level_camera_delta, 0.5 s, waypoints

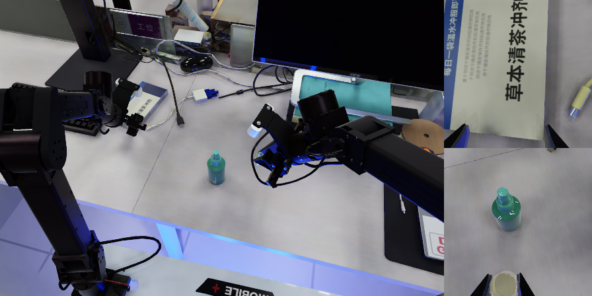R 84 559 397, -62 71 33, 48 1 88, 20. L -278 687 615, 8 83 55, 92 15 -37, 56. Camera 725, 0 80 60, 100 0 0

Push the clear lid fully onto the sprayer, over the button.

R500500500500500500480 L506481586503503486482
